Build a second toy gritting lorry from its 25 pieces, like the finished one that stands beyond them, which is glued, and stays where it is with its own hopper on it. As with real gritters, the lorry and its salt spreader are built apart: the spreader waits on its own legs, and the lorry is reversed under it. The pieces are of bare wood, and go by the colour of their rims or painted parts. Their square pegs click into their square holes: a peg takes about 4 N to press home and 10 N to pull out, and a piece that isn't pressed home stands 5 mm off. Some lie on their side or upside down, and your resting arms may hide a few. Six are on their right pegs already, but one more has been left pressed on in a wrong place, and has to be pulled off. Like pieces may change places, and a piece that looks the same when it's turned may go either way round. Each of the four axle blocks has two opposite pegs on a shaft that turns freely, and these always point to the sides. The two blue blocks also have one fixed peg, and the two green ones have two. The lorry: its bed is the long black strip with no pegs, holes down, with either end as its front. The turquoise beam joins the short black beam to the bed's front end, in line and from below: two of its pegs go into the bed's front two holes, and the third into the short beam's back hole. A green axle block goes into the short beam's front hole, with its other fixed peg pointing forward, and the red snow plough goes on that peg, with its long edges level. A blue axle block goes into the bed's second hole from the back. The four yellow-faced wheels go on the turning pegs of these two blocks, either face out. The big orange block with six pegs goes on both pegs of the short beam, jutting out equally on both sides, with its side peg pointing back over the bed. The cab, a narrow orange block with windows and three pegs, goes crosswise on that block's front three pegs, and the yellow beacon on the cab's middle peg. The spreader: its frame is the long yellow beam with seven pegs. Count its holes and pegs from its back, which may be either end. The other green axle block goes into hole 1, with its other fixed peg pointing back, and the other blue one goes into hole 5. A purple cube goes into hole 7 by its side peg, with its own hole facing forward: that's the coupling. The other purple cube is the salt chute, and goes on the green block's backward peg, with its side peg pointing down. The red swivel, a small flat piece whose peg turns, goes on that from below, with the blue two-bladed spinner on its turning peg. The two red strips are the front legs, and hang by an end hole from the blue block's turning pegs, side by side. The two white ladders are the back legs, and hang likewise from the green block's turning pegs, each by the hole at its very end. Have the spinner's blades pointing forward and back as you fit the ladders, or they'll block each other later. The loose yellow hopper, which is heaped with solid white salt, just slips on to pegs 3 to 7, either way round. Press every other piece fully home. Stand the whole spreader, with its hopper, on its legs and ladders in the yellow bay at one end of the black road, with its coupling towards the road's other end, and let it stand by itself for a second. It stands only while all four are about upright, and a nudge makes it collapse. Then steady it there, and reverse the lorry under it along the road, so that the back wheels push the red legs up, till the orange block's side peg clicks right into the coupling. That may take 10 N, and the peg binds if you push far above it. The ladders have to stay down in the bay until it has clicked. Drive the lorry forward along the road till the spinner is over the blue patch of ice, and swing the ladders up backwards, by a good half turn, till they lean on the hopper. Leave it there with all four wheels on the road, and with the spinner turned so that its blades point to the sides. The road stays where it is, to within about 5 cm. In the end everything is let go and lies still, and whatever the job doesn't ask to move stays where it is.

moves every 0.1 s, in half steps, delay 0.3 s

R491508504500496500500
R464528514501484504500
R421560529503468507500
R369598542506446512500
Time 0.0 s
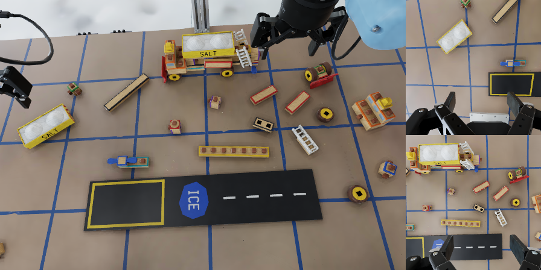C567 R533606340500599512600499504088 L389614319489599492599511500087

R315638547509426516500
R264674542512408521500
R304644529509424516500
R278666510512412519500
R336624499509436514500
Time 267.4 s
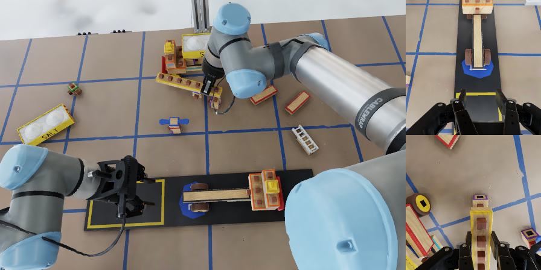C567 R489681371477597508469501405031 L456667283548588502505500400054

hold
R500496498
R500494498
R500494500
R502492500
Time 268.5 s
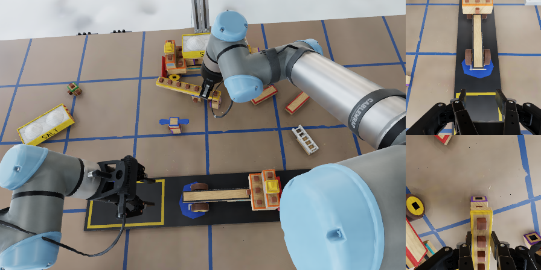C567 R489684370477597508469500405031 L456667283548588502505500400054

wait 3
R500504500
R500506500
R500508500
R500510498
R500512498
R500514498
R501514496
R503516497500498502490
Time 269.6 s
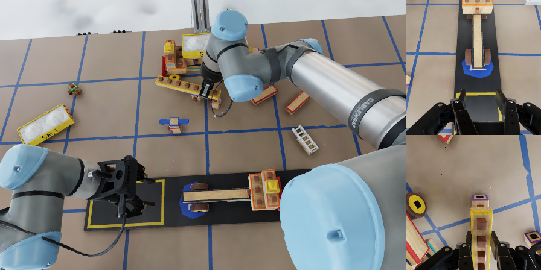C567 R488684371477597509469501405031 L456667283548588502505500400054

R503514497
R501514496
R501514496
R501512496
R501512496
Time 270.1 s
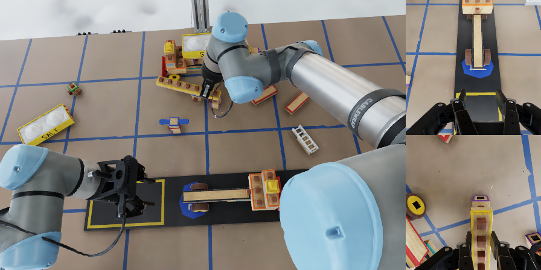C567 R489685371477597509470501405031 L456667283548588502505500400054

R500510498
R500510498
R501508496
R501506496
R501506496
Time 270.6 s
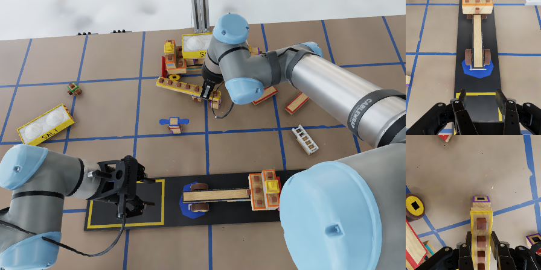C567 R489686371476597509470501405031 L456667283548588502505500400054

R501506496
R500506498
R500504498
hold
hold
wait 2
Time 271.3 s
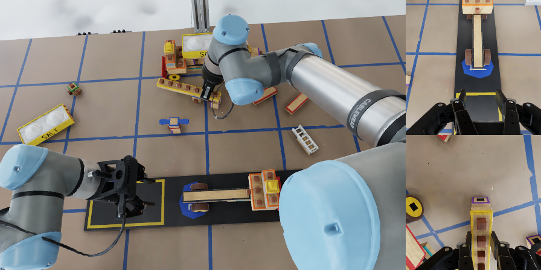C567 R489687371476597508470501405031 L456667283548588502505500400054

hold
R500500500
R500502500
hold
R500504500500502498490
R500506500
R500508500
R498508500
R498508500
R498508500
R498508500
R498506500
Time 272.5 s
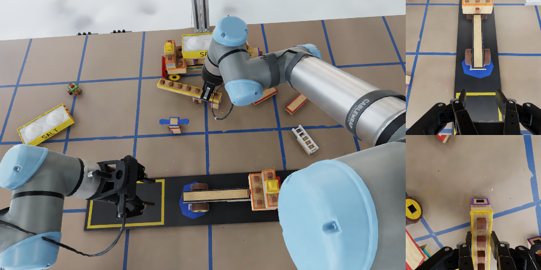C567 R489688371477597509469501405031 L456667283548588502505500400054

R498504500
hold
hold
hold
hold
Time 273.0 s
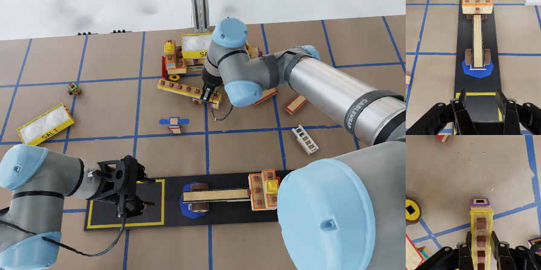C567 R489689371477597509469501405031 L456667283548588502505500400054

R500502500
R500504500
R500506500
R500506500
R500508500
R500508500
R500508500
R500510500
R502508500500500502490
R502508500
R502508499
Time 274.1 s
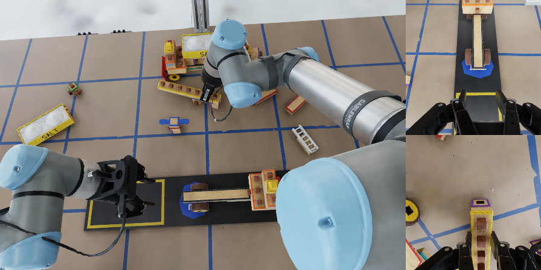C567 R489690371477597509469501405031 L456667283548588502505500400054

R502506499
R500506498
R500506498
R500506498
R500506498
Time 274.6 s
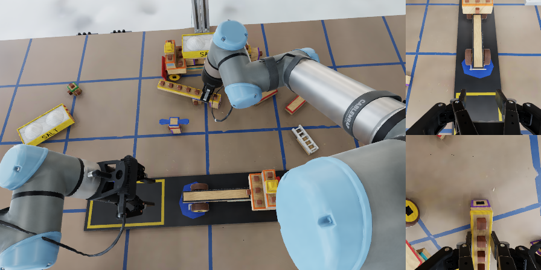C567 R489691371476597509469501405031 L456667283548588502505500400054

R500506498
R500506498
R500506498
R500504498
R500504498
R500504498
R500506498
R500506498
R500502498
R500500498
R501492496
R501484496
R500472498
R500462498
R500452502
R499446504
R500448502
R500450502
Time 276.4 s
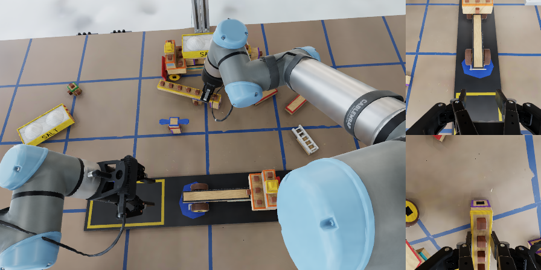C567 R489690370477597508469500405031 L456667283548588502505500400054

R500458502
R500466502
R499476504
R499482504
R499486504
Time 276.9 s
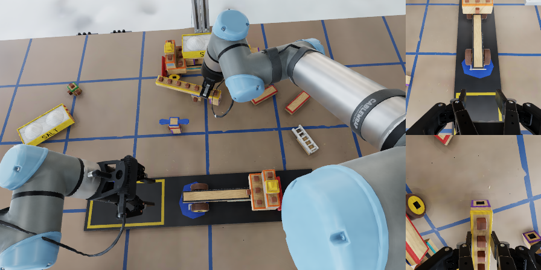C567 R489683370476597508469501405031 L456667283548588502505500400054

R500488502
R500490502
R500492502
R500494502
hold
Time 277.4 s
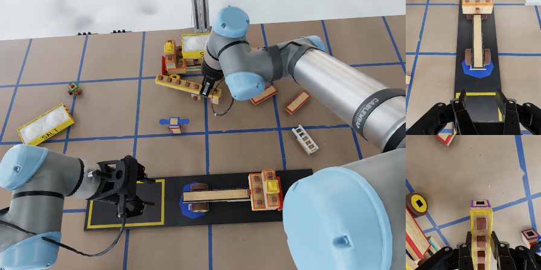C567 R489681370476597508469501405031 L456667283548588502505500400054

hold
hold
hold
hold
R500500490500504500490
